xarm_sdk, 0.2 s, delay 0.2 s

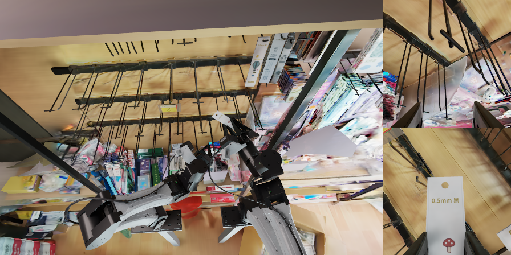R 224 -105 868, 89 41 18, 9 -56 83, 33. L 238 -27 671, 89 -36 -28, -2 -63 78, 43. Camera -159 31 1420, 56 -1 -83, -6 -100 -2
right.set_servo_cartesian([224.1, -105.2, 868.0, 77.9, -32.4, 121.3])
right.set_gripper_position(282)
left.set_servo_cartesian([237.8, -27.2, 671.1, 109.6, -34.6, 56.5])
left.set_gripper_position(375)

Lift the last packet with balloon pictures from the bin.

right.set_servo_cartesian([236.3, -127.6, 919.2, 68.9, -45.7, 124.0])
right.set_gripper_position(246)
left.set_servo_cartesian([245.0, -37.8, 603.4, 121.5, -46.9, 52.1])
left.set_gripper_position(366)
